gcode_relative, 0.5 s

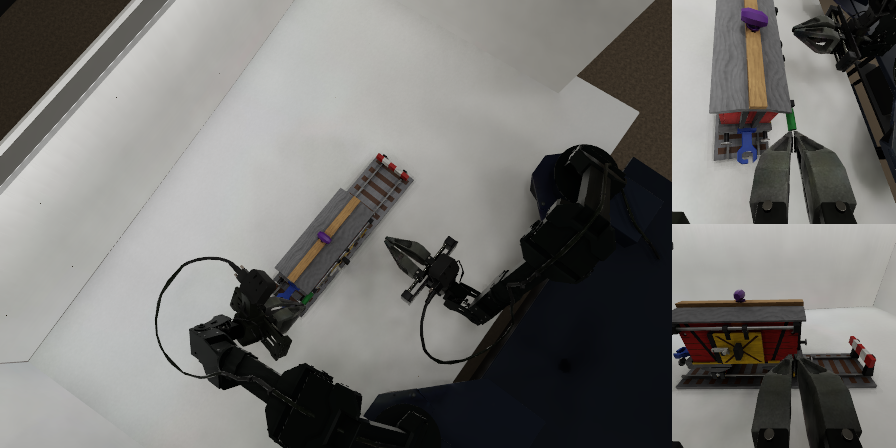R 222 17 112, 99 -5 -10, -5 -100 0, 0. L 289 226 130, -39 -66 -64, -91 17 38, 0. Camera 177 251 1280, 13 -17 -98, -80 -60 0

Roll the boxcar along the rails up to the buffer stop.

T2 G91 G1 X-0.7 Y-15.6 Z0.2
